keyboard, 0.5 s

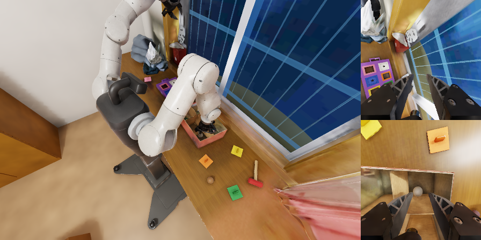R 156 805 467, 0 100 1, -87 0 -49, 41. L -8 312 1043, 48 72 49, 76 -63 17, 32. Camera 913, 0 82 58, 100 0 0

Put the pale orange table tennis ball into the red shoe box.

R> r30 x1 L> x1
